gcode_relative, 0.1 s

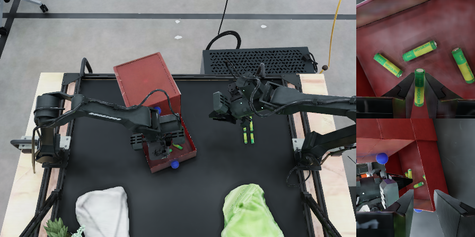R 105 -117 159, 1 76 -65, 0 -65 -76, 21. L 47 59 43, 2 -23 -97, -8 97 -23, 9. Camera -309 -5 1037, 42 1 -91, 1 -100 -1

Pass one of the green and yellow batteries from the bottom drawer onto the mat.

T1 G91 G1 X0.0 Y0.0 Z0.0 A0.0 B0.0 C0.0 S22.1
T2 G91 G1 X0.6 Y-4.2 Z4.1 A-1.6 B0.0 C-0.4 S0.0
